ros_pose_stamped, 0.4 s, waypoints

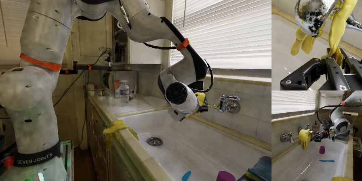R 677 -21 283, 79 44 -43, 54 -83 16, 12. Camera 108 -502 518, 42 89 -19, 91 -42 0
pose: {position: {x: 0.6772, y: -0.0208, z: 0.2825}, orientation: {x: -0.797, y: -0.282, z: -0.527, w: 0.089}}
gripper: {position: 0.0121}

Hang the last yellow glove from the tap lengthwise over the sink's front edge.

pose: {position: {x: 0.6246, y: -0.0439, z: 0.3045}, orientation: {x: -0.794, y: -0.293, z: -0.524, w: 0.095}}
gripper: {position: 0.0000}
